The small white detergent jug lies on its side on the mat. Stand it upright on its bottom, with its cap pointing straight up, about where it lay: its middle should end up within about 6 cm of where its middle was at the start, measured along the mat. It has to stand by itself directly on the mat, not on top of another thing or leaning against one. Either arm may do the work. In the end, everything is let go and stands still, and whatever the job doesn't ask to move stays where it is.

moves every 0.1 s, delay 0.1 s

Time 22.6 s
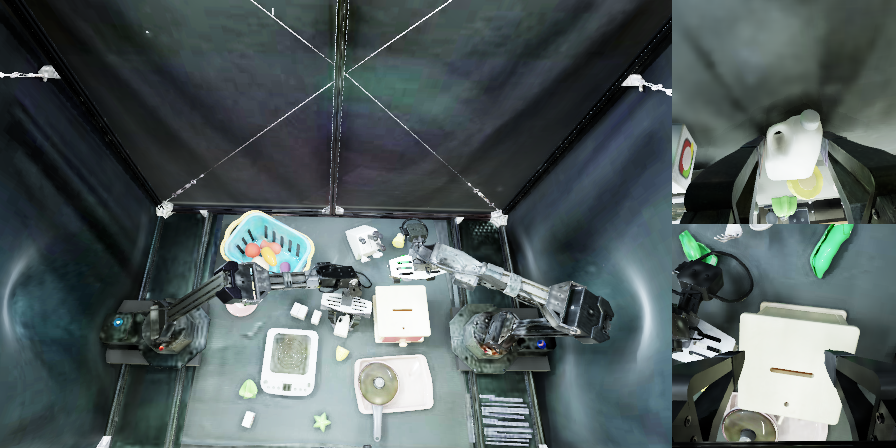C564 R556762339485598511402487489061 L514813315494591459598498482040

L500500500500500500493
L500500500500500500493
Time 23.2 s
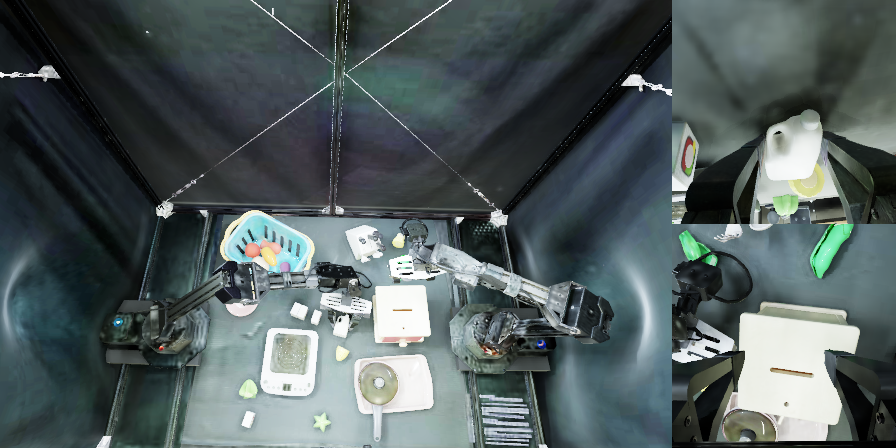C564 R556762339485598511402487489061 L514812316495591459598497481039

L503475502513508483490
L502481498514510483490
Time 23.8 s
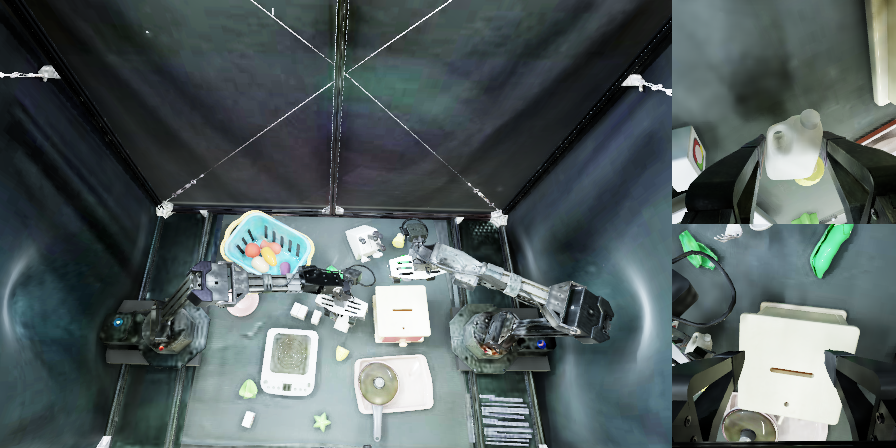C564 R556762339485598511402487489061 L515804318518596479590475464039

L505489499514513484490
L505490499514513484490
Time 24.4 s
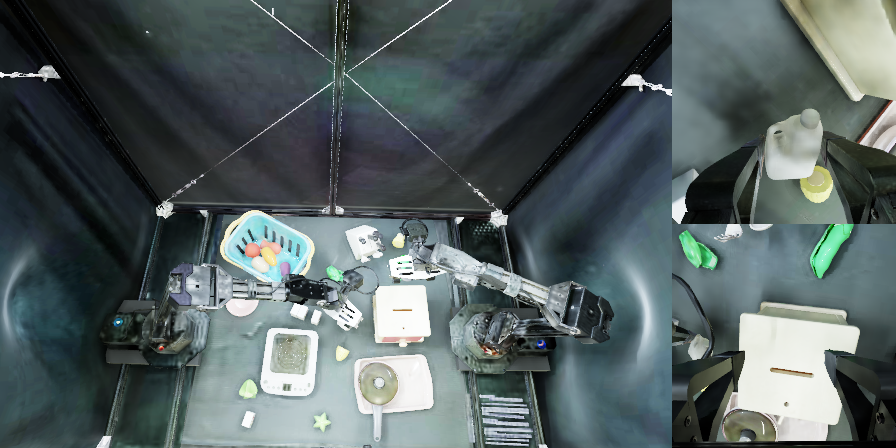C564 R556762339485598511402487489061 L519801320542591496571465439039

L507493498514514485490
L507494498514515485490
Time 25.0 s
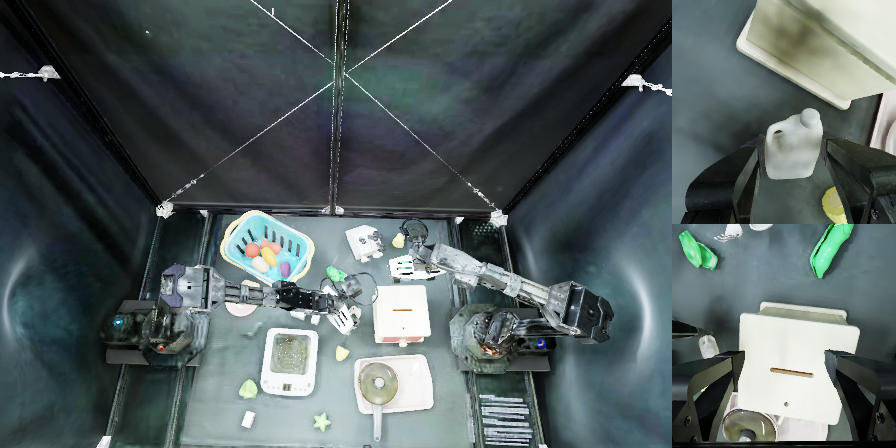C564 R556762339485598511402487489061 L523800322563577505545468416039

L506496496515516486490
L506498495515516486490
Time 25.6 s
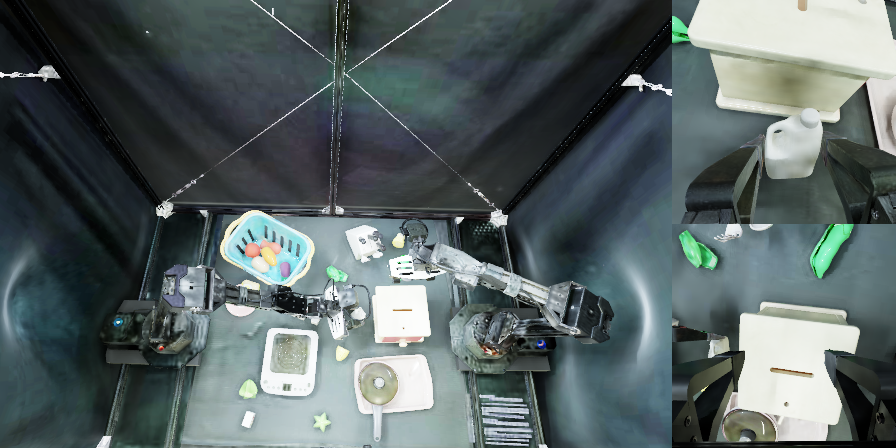C564 R556762339485598511402487489061 L528798321582557502513485402039

L501515500510512489490
L501519499509510491490
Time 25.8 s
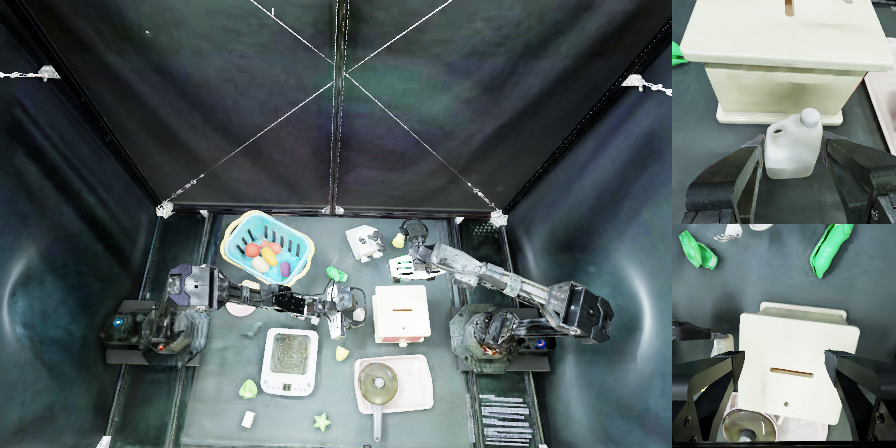C564 R556762339485598511402487489061 L529799321587550500505491401039

L499520498505506496490
L497519498502503499490
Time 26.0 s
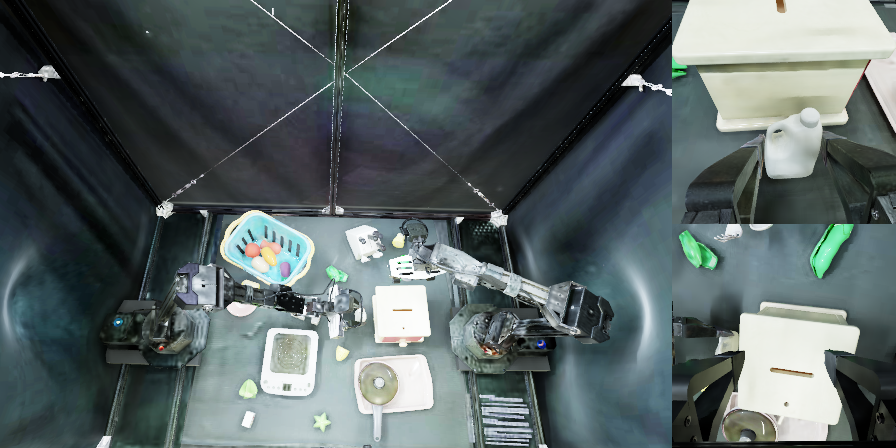C564 R556762339485598511402487489061 L530801322589545498499496400039

L496518498
L496513499
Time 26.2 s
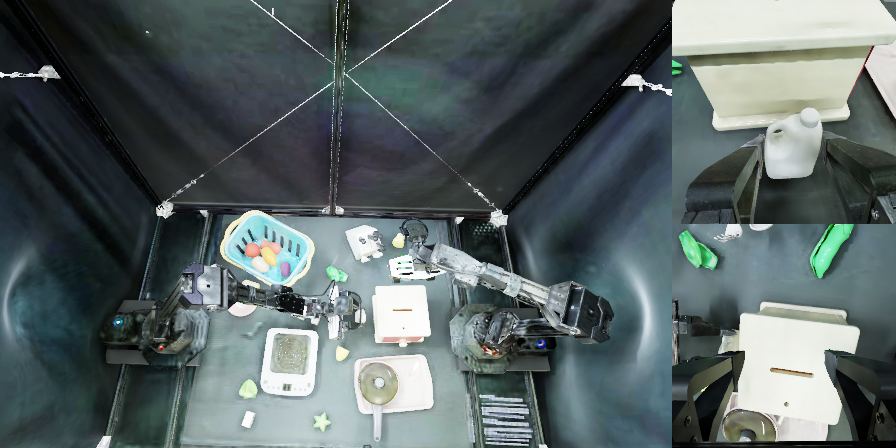C564 R556762339485598511402487489061 L530804321589545497498497400039

L496511499
L496512499
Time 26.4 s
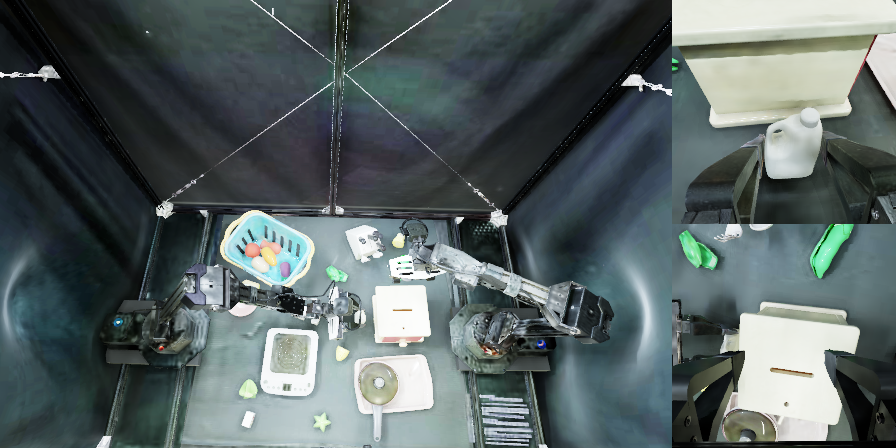C564 R556762339485598511402487489061 L530805321589545497497498400039

L496513499
L497512499
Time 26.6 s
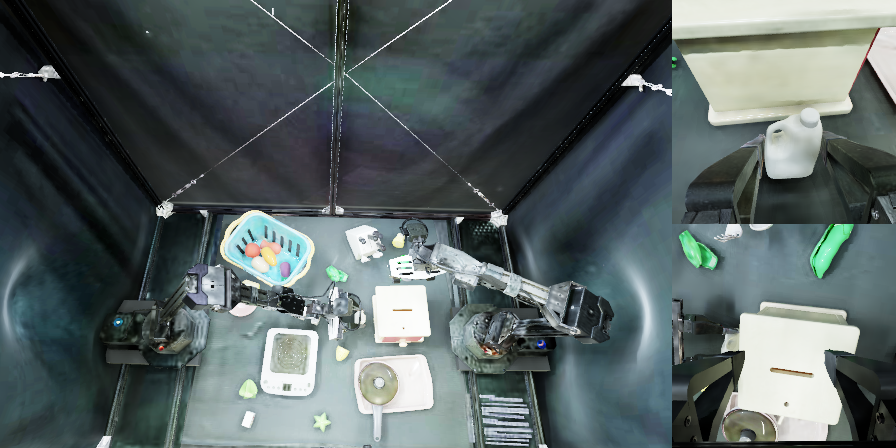C564 R556762339485598511402487489061 L530806321589545496497498400039

L497512499
L497511499
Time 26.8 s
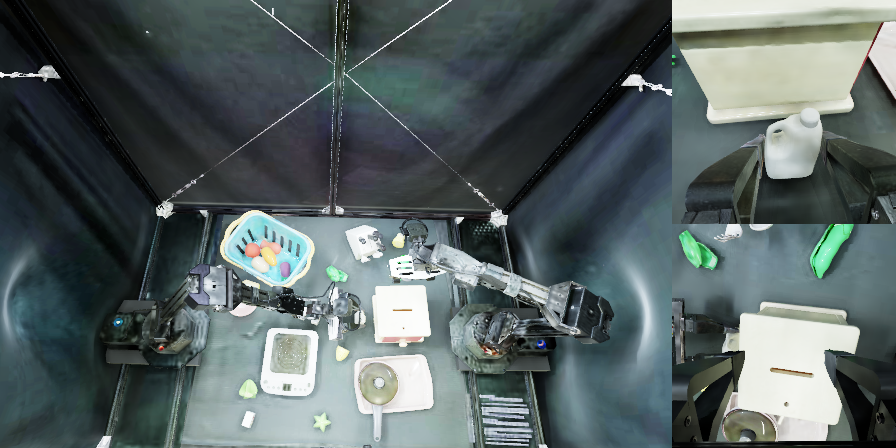C564 R556762339485598511402487489061 L530807321590544497498497400039

L496510499
L496510499
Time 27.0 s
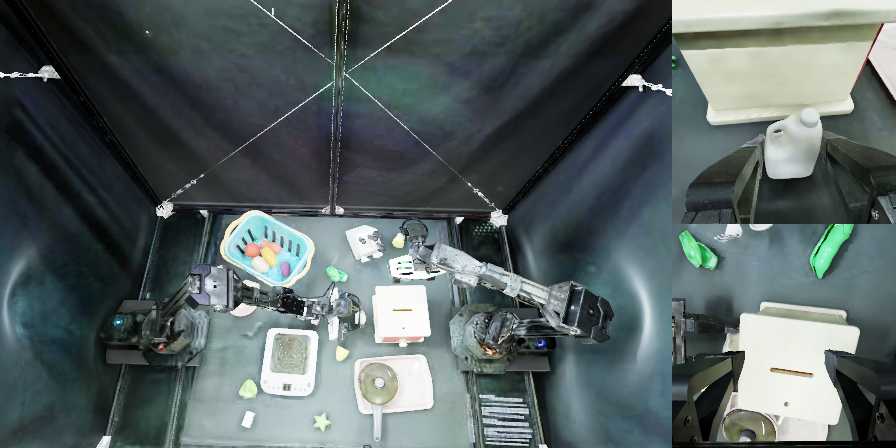C564 R556762339485598511402487489061 L530807321590543497498497400039

L495510499
L495510499
L495510499
L495510499
L495510499
L495510500
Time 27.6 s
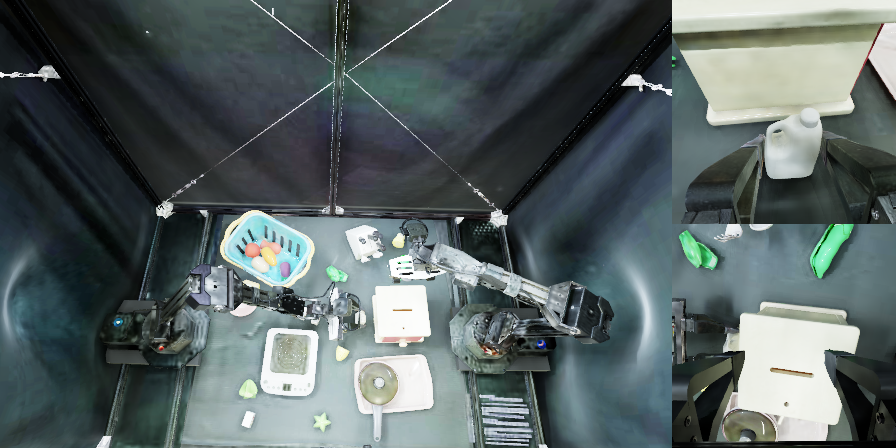C564 R556762339485598511402487489061 L530807321590543497498497400039

L496509500
L496509499
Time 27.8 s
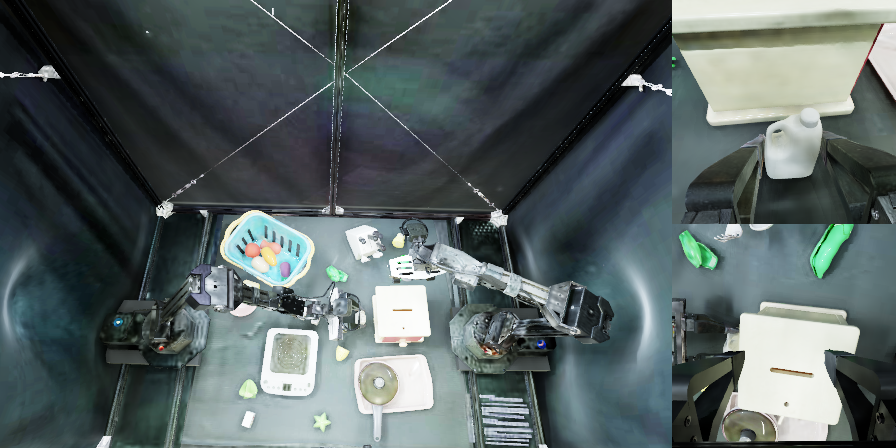C564 R556762339485598511402487489061 L530807321590543497497497400039

L496510500
L496510499
L495505499500501502514
L495502499500501503509
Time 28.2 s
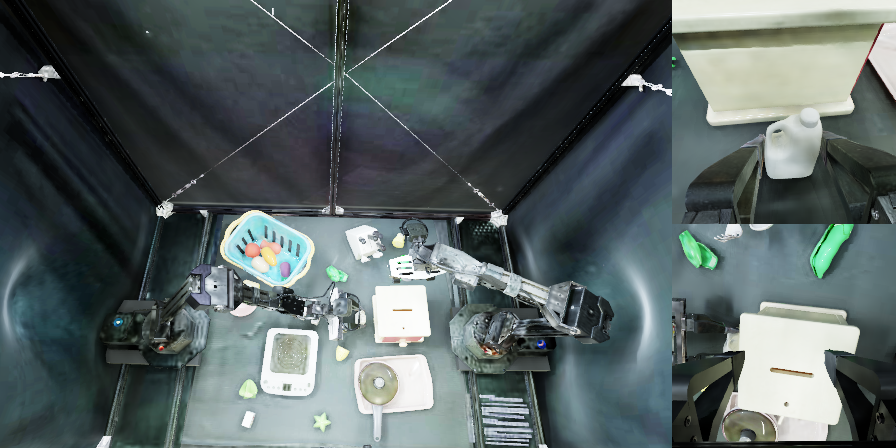C564 R556762339485598511402487489061 L530807321590543496497497400041

L496500499500501502517
L498497499499500500512
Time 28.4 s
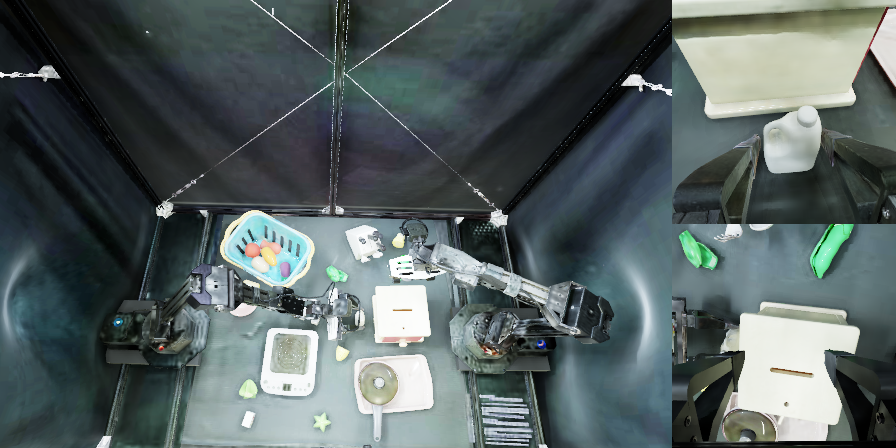C564 R556762339485598511402487489061 L529809321589546496497498400050

L500495499499500499507
L500495499
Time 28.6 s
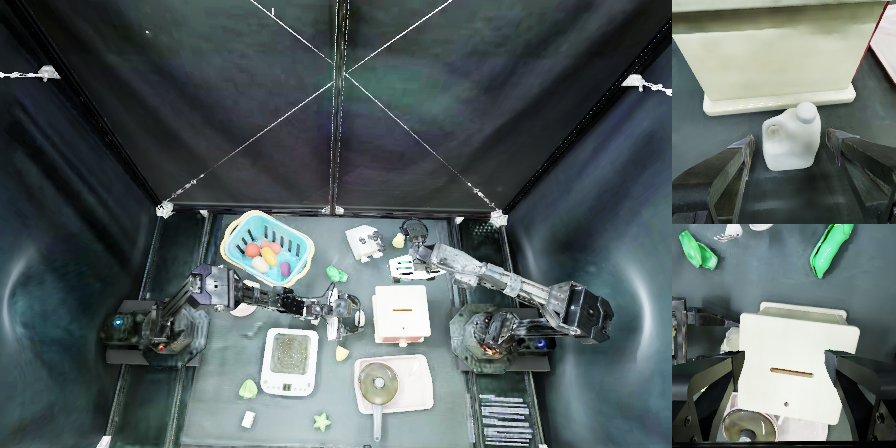C564 R556762339485598511402487489061 L529809321589546496497498400058

L500494499
L500493499
L495488500
L490481500
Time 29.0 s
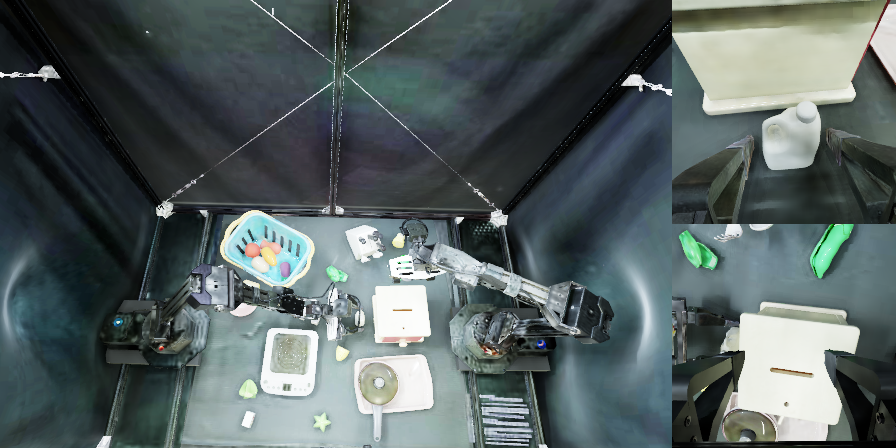C564 R556762339485598511402487489061 L529810321588547496497498400059

L486463501
L483451501
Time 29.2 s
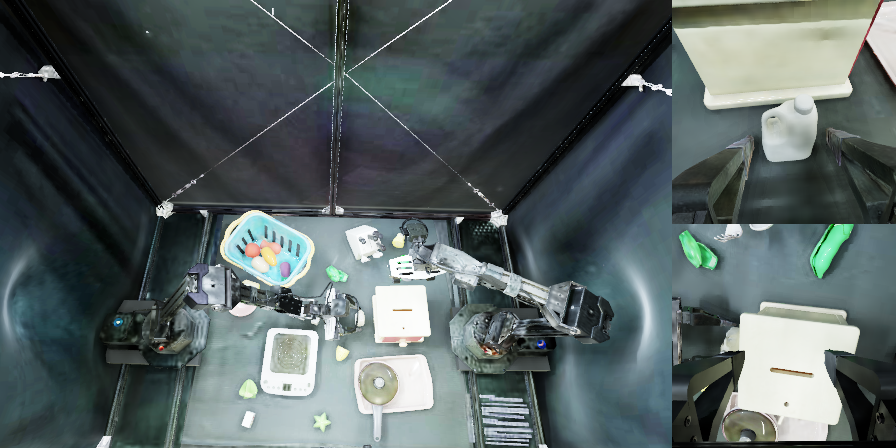C564 R556762339485598511402487489061 L527808321588547496497497400059

L484445501
L487446501
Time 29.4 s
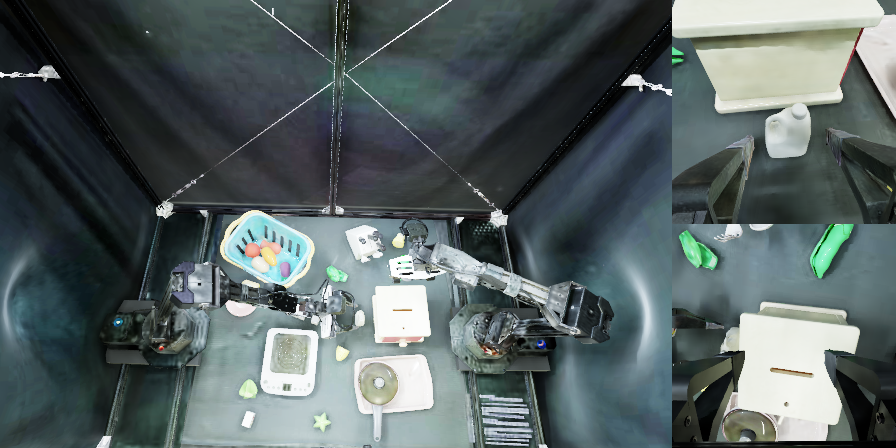C564 R556762339485598511402487489061 L524800321588547496497497400059

L491456500
L494465500
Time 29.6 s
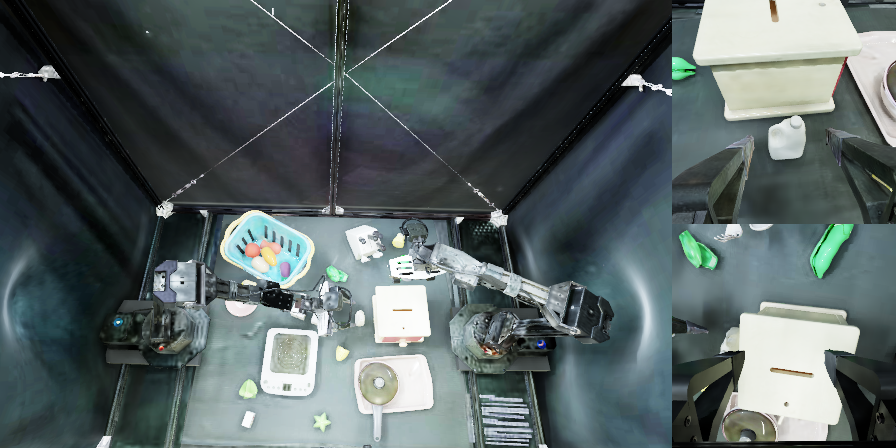C564 R556762339485598511402487489061 L522792322588547496497497400059

L497478499
L498487499
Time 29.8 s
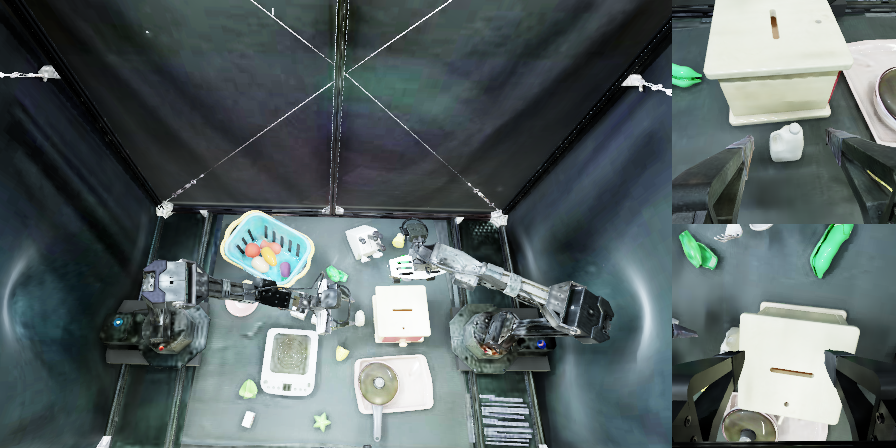C564 R556762339485598511402487489061 L521788322588547496497497400059

L499491499
L499492500
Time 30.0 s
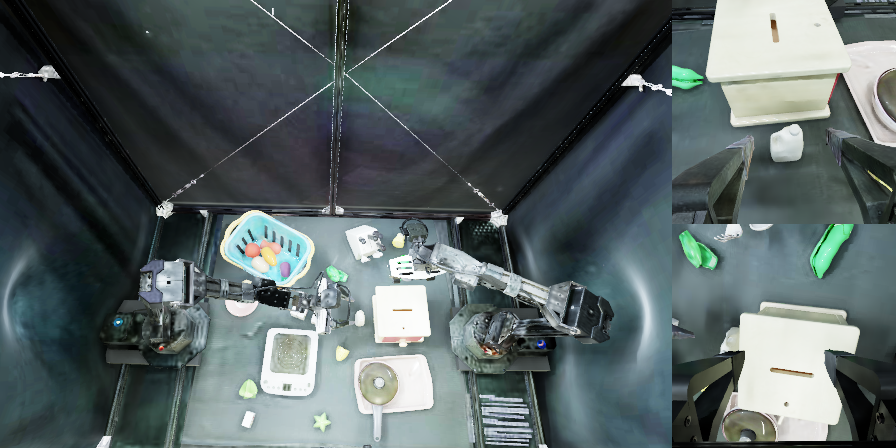C564 R556762339485598511402487489061 L521787322588547496497498400059

L500492500
L500492500
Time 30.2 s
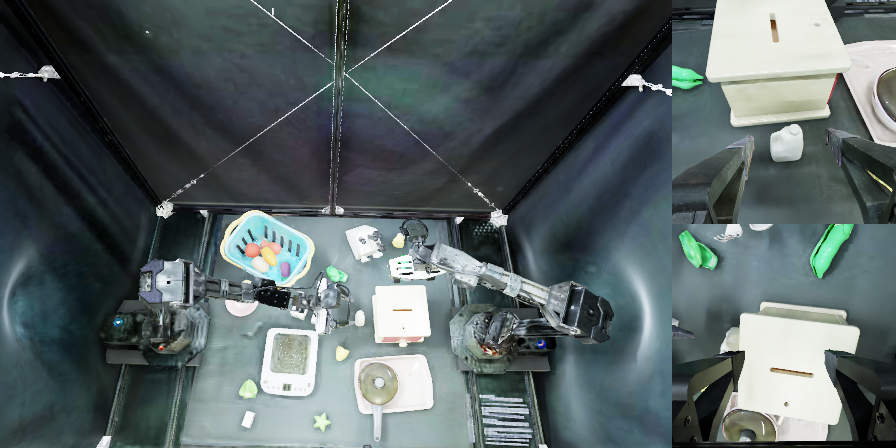C564 R556762339485598511402487489061 L521787322588547496497498400059

L500492500
L499493500
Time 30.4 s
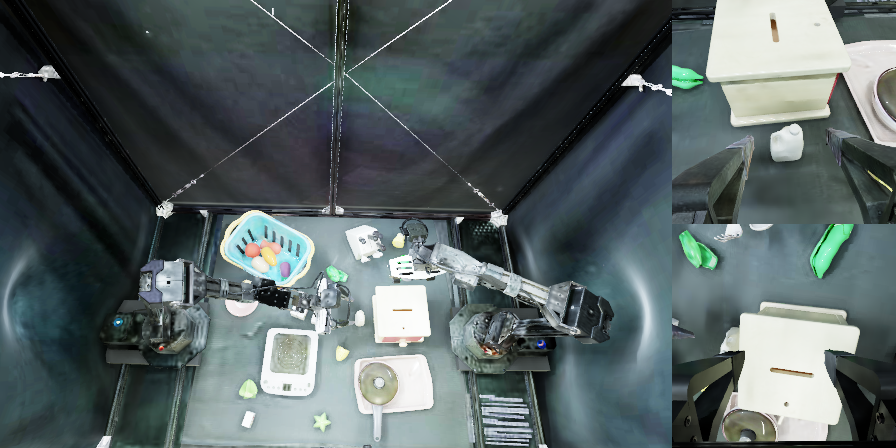C564 R556762339485598511402487489061 L521787322588547496497498400059

L500492500
L500492500
L500491500
L500492500
L500492500
L500492500
L500492500
L500492500
L500492500
L500494500
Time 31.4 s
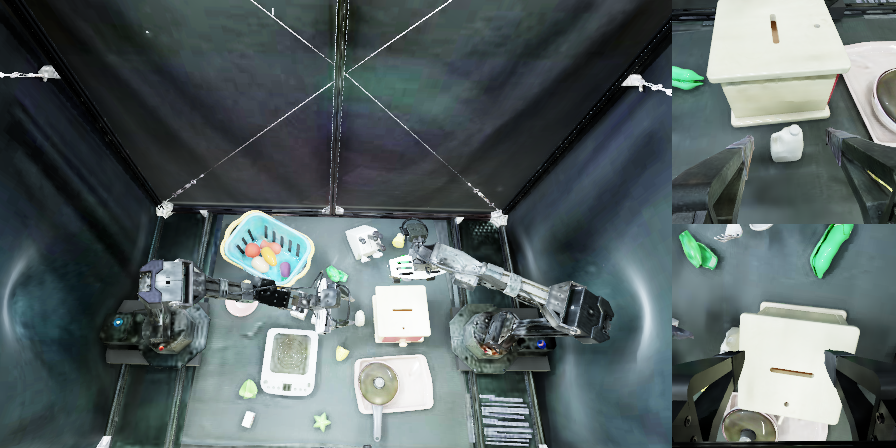C564 R556762339485598511402487489061 L521786322589546496497498400059

L500496500
hold
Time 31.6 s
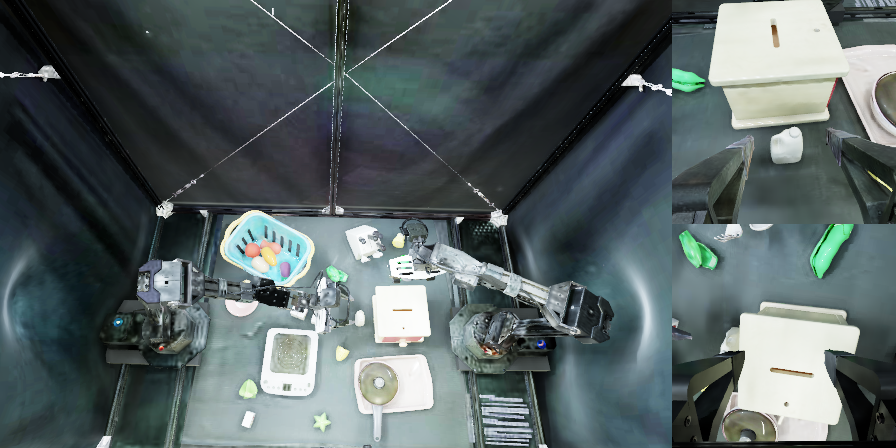C564 R556762339485598511402487489061 L521785322589546496497497400059

hold
hold
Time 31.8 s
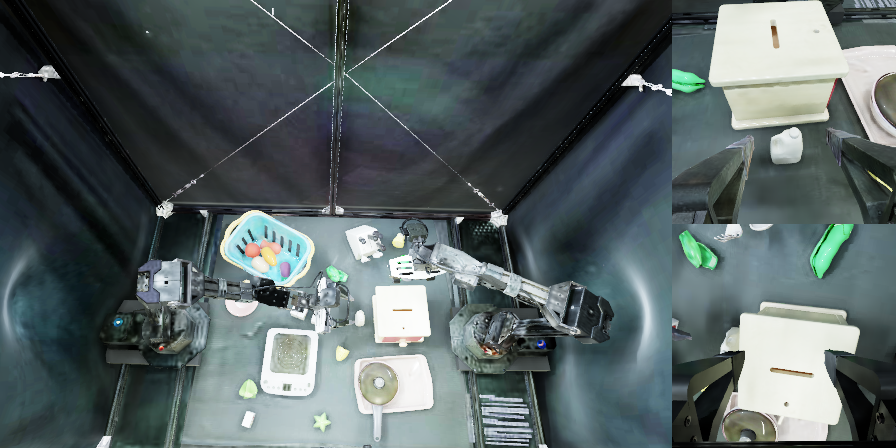C564 R556762339485598511402487489061 L521785322589546496497497400059

hold
hold
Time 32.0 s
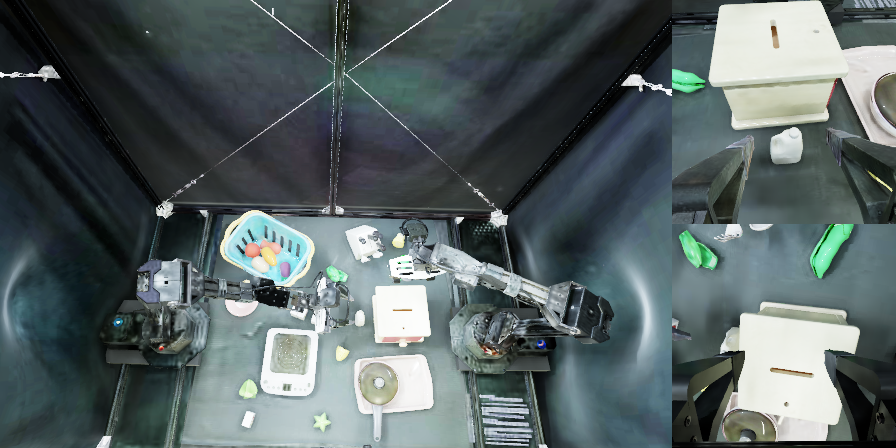C564 R556762339485598511402487489061 L521785322589545496497497400059

hold
hold
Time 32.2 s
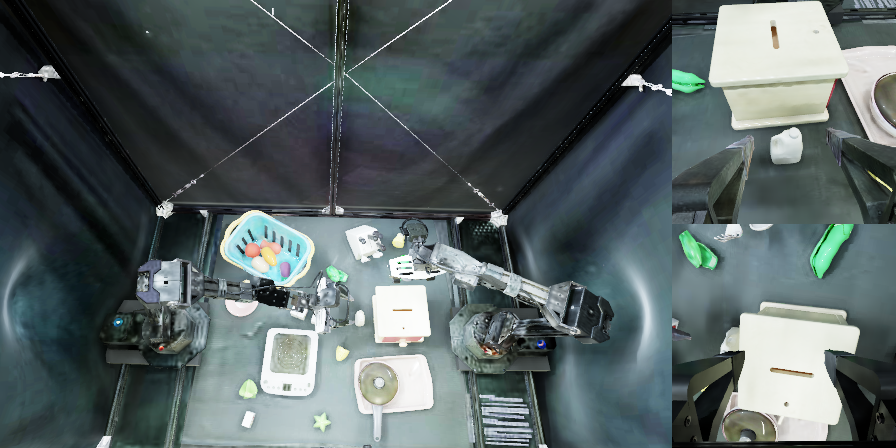C564 R556762339485598511402487489061 L521785322589545496497497400059

hold
hold
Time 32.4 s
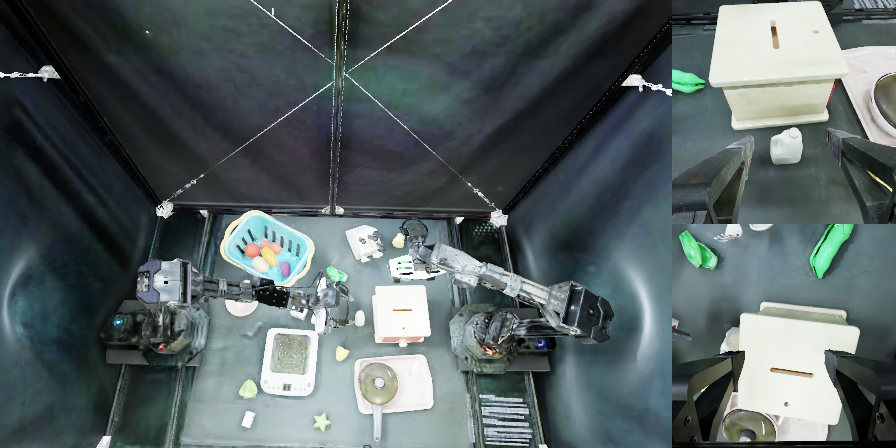C564 R556762339485598511402487489061 L521785322589545496497497400059

hold
hold
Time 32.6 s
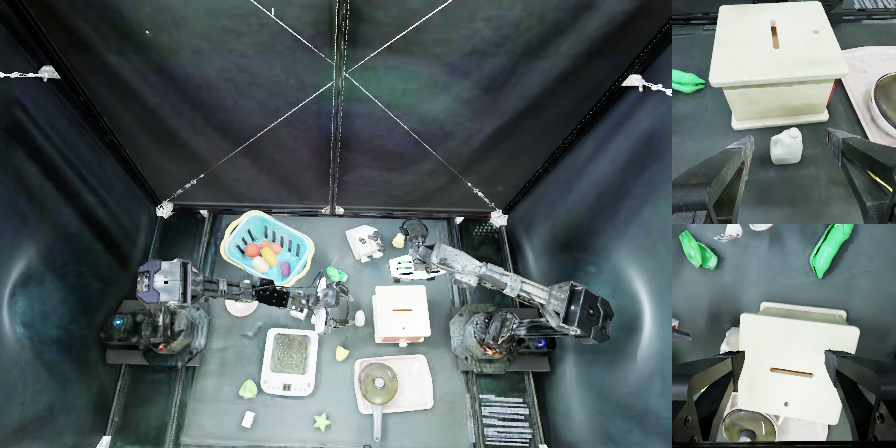C564 R556762339485598511402487489061 L521785322589545496497497400059

hold
hold
